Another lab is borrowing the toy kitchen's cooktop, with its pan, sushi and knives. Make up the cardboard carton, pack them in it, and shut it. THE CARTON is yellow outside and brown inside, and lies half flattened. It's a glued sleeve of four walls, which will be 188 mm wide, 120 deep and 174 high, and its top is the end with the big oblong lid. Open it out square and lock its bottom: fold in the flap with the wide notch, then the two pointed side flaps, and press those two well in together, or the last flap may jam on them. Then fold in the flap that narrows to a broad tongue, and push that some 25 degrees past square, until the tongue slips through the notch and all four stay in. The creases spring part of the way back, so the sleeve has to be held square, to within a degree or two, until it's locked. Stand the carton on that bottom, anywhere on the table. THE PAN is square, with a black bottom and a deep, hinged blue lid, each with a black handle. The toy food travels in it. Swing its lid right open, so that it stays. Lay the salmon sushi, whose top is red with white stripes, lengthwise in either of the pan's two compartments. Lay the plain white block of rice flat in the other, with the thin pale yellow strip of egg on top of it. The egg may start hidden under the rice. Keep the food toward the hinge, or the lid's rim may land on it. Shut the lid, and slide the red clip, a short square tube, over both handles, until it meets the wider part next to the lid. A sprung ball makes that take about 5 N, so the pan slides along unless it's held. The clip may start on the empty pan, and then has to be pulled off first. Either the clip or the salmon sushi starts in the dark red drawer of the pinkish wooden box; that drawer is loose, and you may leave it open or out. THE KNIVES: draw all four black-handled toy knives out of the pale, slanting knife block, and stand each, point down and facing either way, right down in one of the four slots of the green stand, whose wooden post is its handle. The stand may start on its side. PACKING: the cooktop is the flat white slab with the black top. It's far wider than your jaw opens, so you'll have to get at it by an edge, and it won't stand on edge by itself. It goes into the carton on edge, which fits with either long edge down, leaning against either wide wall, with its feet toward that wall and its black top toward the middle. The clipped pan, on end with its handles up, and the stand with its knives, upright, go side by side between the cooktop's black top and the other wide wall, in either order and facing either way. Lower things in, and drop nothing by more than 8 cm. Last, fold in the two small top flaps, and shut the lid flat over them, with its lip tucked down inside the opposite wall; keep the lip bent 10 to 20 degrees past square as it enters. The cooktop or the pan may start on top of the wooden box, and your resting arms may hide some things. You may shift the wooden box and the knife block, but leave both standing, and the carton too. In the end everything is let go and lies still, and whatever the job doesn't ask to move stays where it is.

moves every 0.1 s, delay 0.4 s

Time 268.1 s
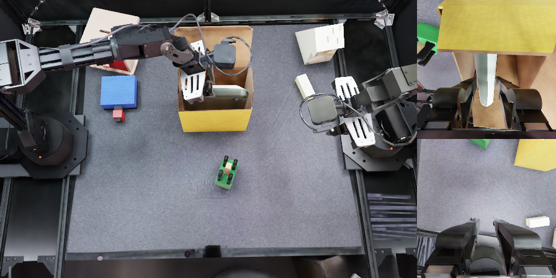C573 R566694314474596496520501402019 L503704344543590492500509600028

L497514495
L498515494501501501490
L498513493
L498512494
L497514494501501502490
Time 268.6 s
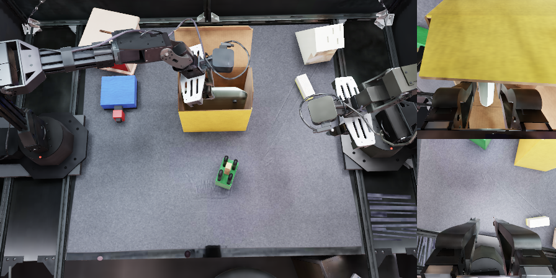C573 R566694314474596496520501402019 L502708345543590494499507600028

L497513494
L497511494
L497508494
L497506495
L497506495
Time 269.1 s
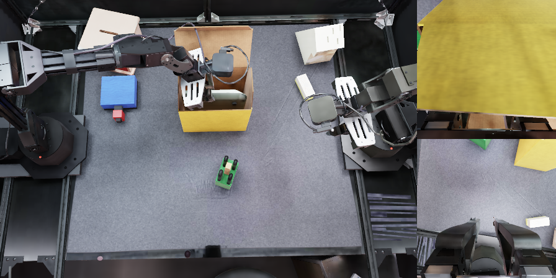C573 R566694314474596496520501402019 L502712344544590496499505600028

L498506495
L497506494
L498504496
L499501498
hold
hold
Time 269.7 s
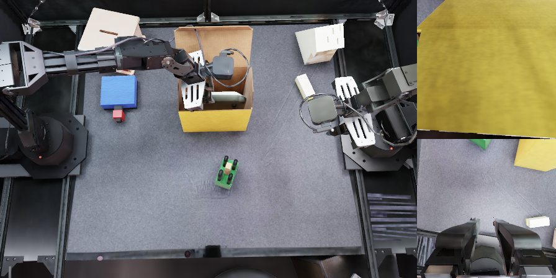C573 R566694314474596496520501402019 L502713344543590496500505600028

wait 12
R494501499502493498500
R488502498505485497500 L500501500
R484501496505480496500 L500500502500500500514
R482500495505479497500 L500500502500500500507
R482499495504479497500 L501496501500500500505
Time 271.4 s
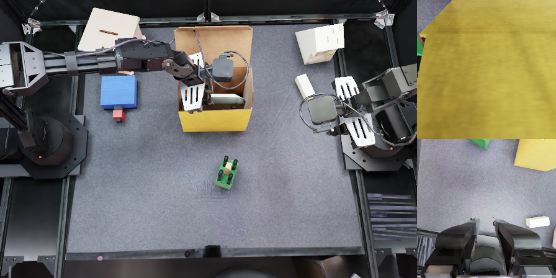C573 R566694314474597496521501402019 L502714343542591495500505600028

R481498494504479498500 L500491500
R481498494504479498500 L501488499
R481498494503478498500 L502485499
R481498494503478498500 L503481498
R482498494503478498500 L503481496
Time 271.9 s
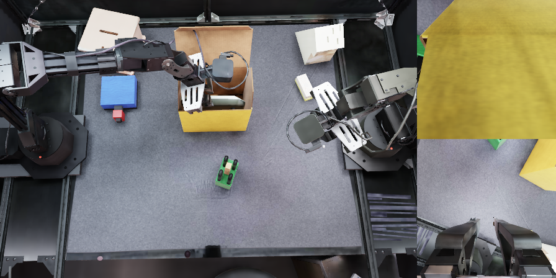C573 R560696312482598497549507413019 L502714343541591495500506600035

R481498494502478499505 L503481497
R482498495502478499505 L502480499
R481498494502478499500 L502479500
R481498494501478499500 L501479500
R481497494501478500500 L503473501501500495500
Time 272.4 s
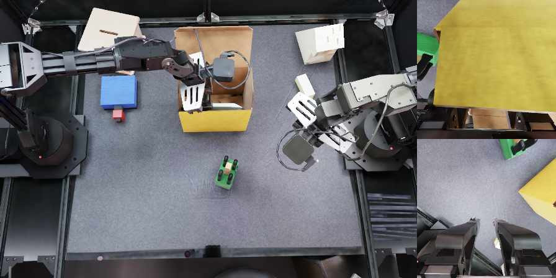C573 R552697310488599498576508436020 L501711341540591495500506600034

R481496494501479500500 L503467501502500493500
R482497494501479500500 L500462496501496492500
R482497494501478500500 L497459491500492492500
R483497494501480500500 L490473480499490496500
R485495495500483501500 L485488470497489501500
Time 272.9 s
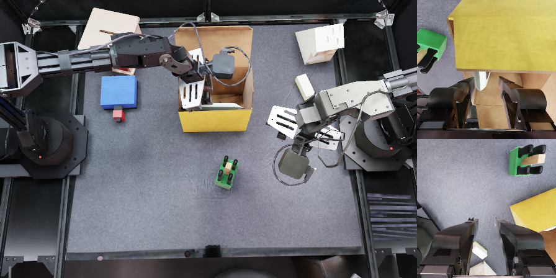C573 R545699308492600499594507466024 L502705341542591495500505600034

R487496496500485501500 L481500466496489504500
R488495495500485501505 L480507466497490505505
R488495495500485501505 L480511468498489505505
R488496495500485501500 L479515468498489506500
R488495495499485501500 L477516469499489506500
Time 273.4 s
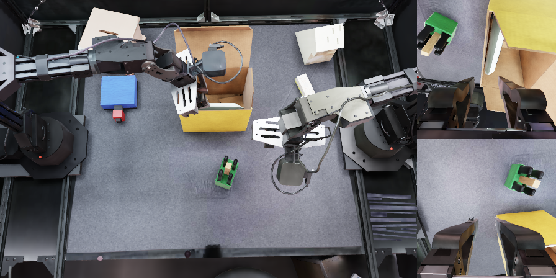C573 R538700307494600499600506496024 L499694333546589499486509599034

R487495495499485501500 L475517472500489506500
R488495495499485501500 L475518473501489506500
R488495496500486501500 L472519478501489505500
R488494496500486502500 L469520481502488504500
R488495496500485502500 L467521484503488504500
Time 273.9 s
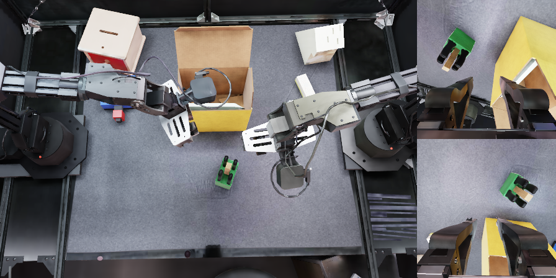C573 R532701305495600499598505519028 L490700318539592502466513593038

R487495496500485502500 L466521489504488504505
R487495496500484502500 L464521494505488504505
R488495495499485501500 L465521498505488503500
R487494495499485502500 L465521504506487502500
R487495496500484502500 L464521508506486501500
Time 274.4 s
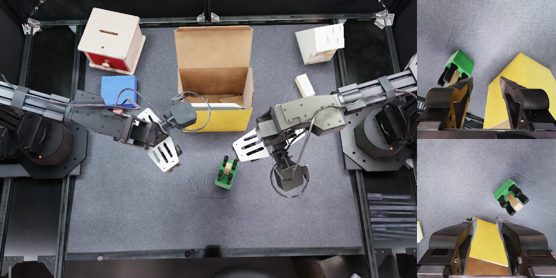C573 R527702304496600499591504541028 L478709308531595508447510584039

R488495496500485502500 L468519510506488501500
R488495496500485501500 L470518514507487500500
R486495496500483502500 L469520520508486499500
R489494497500486502500 L475517518507489500500
R488495496499485502500 L476515521507488499506
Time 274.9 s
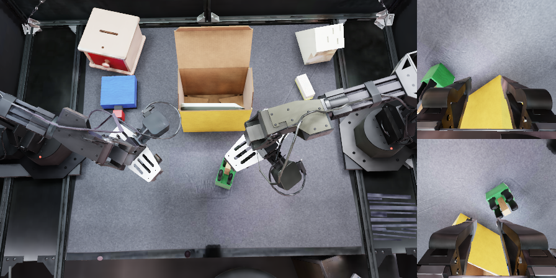C573 R521703302496600499578504562028 L462717307525595519430505571043

R486497495499482501500 L474517525507485498506
R490495497500487501500 L480513521506489498500
R490496498500486501500 L481513523507489498500
R488498497500482501500 L478515528508485497500
R490511497500482498500 L475518533510483496500
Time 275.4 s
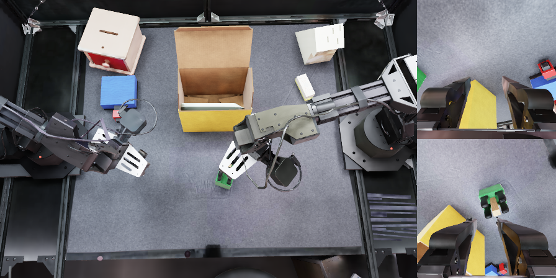C573 R516705300497600499561503579028 L450724313522593530416503554047

R493521499501486495500 L474518535511483496500
R496513500500492497500 L475518535512483497500
R497500500500497500500 L476517534512484497500
R498491501 L483513525509490500500
R499490502 L485512523510491502500
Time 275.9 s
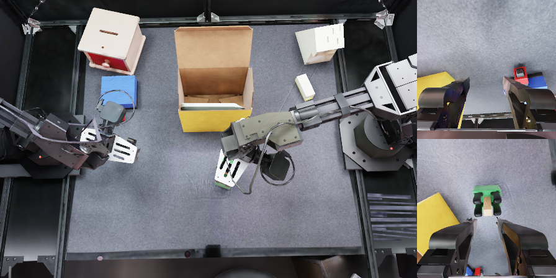C573 R511710299501600500539500592028 L440729323519588543405506532049

R499490501 L486513523510490502500
R499490501 L486513523510490503500
R499490500 L488510520509493503500
R500492501 L491509518508494505500
R500493500 L493509516507495506500
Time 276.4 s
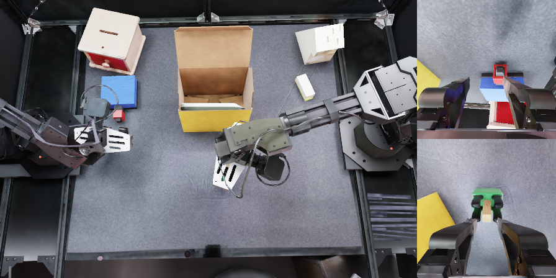C573 R511714299504600501535498594028 L433734333514582555401509512049

R500495501 L493509515506495506500
L495507513505495506500
L497506511505495505500
L497507511505495505500
L497506511505496505500
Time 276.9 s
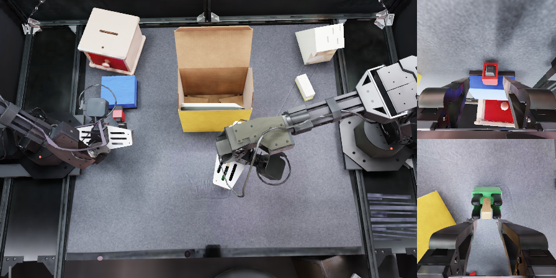C573 R510712298502600500535499594028 L429738338506578563400505502049

L498503509504497504500
L499501506503498502500
L498500505503499502500
L497500505502499502500
L498500505502499502500
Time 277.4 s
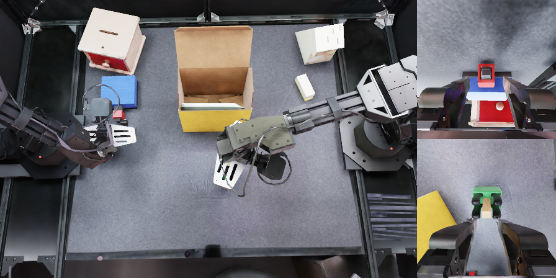C573 R510712299502600500534499594028 L428741341498575566400500497049

L498500505502499502500
L498500504
L499500502
L499500502
hold
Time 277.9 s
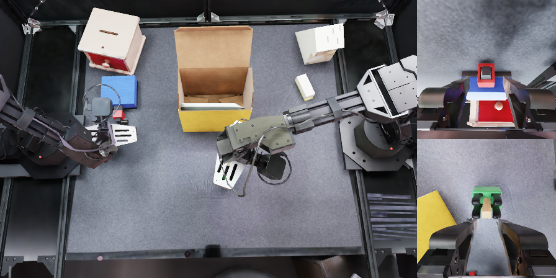C573 R510712298502600500534499594028 L428741342496575566400500495049

hold
hold
hold
R500507500
R500512501
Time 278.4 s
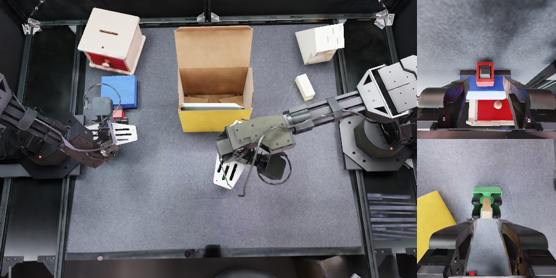C573 R510712298502600500534499594028 L428741343495574567400499494049

R501513500
R501514501
R501514501
R502514502
R502516501
R501513501
R502512500
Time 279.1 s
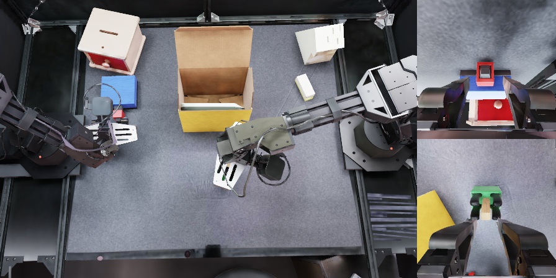C573 R510714298501600500534500594028 L428741343495574567400498495049

R502514501
R503513500
R502511501
R502509500
R503510500
